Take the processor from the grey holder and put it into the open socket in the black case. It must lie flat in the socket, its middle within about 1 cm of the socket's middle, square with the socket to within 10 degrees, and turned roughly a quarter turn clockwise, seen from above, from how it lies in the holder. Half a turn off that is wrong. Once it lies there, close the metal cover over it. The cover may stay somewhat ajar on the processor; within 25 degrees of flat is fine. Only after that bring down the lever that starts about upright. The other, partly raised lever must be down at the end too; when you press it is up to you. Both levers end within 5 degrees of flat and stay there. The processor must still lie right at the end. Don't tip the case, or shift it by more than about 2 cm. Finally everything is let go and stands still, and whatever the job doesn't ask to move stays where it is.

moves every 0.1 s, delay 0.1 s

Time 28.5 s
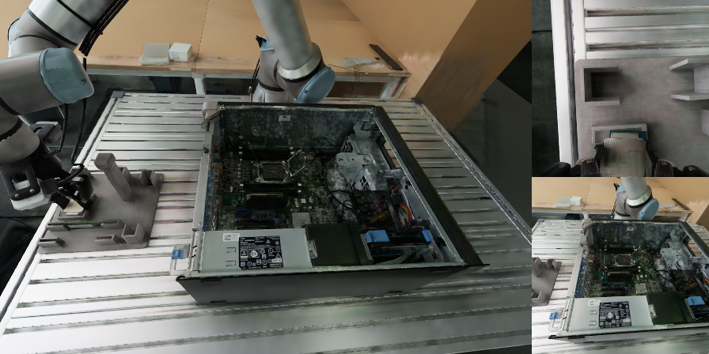C551 R401624322506600500600494500045

R500501500500500500460
hold
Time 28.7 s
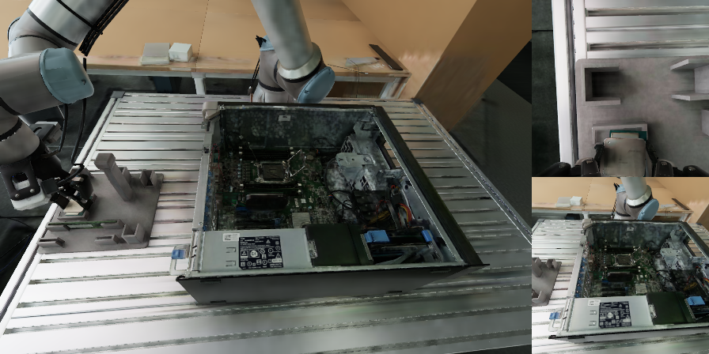C551 R401624322506600499600494500045

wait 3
R501494500
R501488500
R501485500
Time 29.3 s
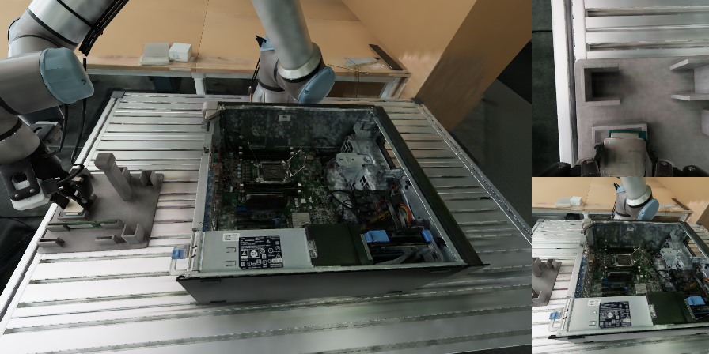C551 R401624322506600500600494500045

R499489499
R499495500
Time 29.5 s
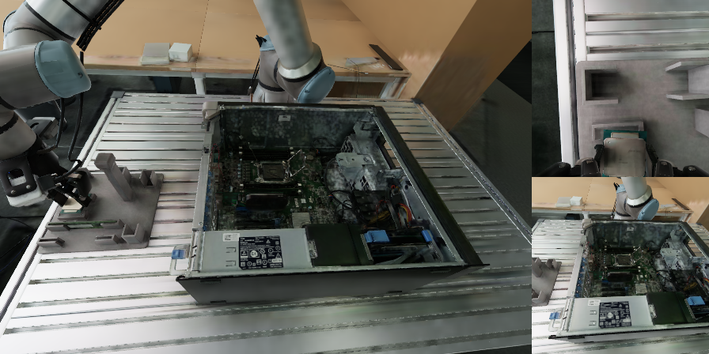C551 R401621322506600500600494500045

R499497500
R499498500
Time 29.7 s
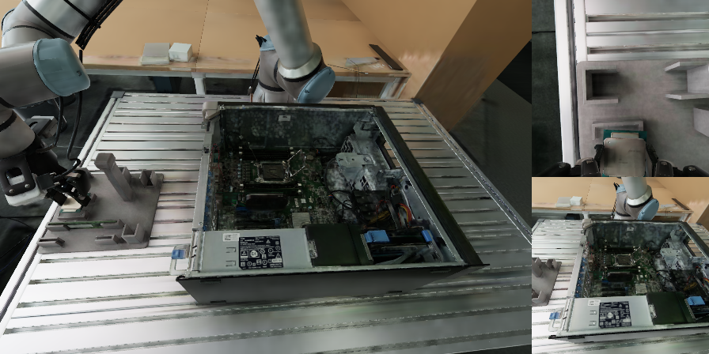C551 R401621322506600500600494500045

R499498500
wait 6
R501488499500503500490
R504458497501510502490
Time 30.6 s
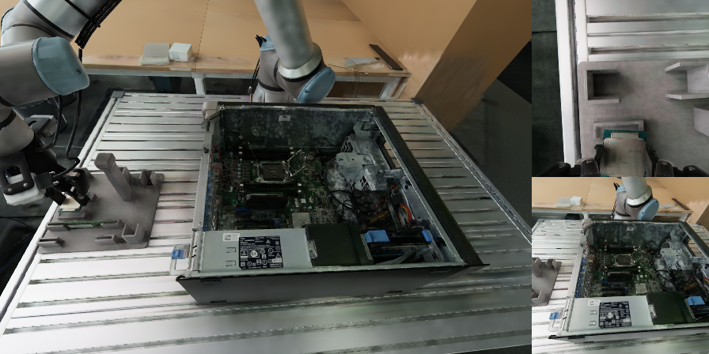C551 R401620322506600500600494500045

R510423495501519503490
R517400496501525505490
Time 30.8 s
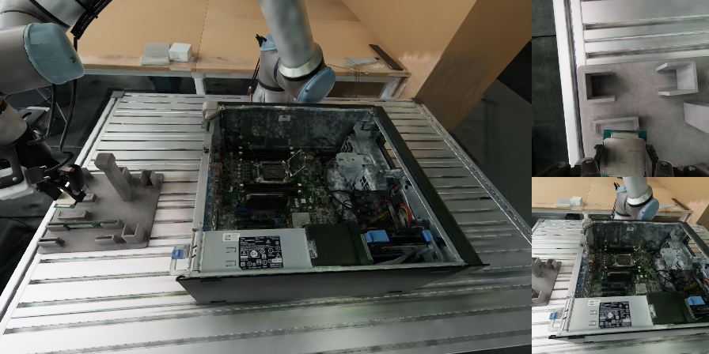C551 R402611322505600500600495492045

R521404500501524504490
R518430502501517503490
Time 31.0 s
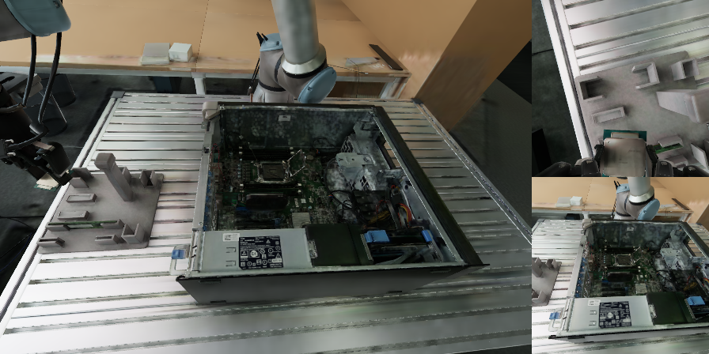C551 R406588321501600500596499473045

R510467502500508501490
R503492500
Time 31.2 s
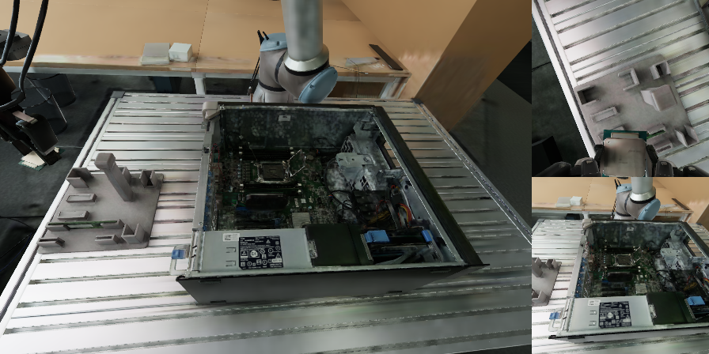C551 R408581321500600500594500467045

hold
hold
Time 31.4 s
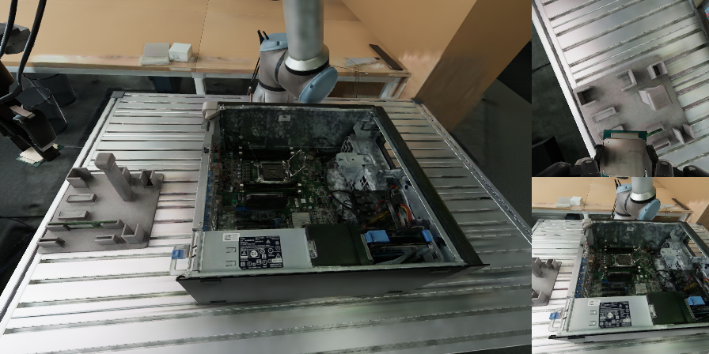C551 R408580321500600500594500466045

hold
R502501500
R508499500500503500490
R517496501500506500490
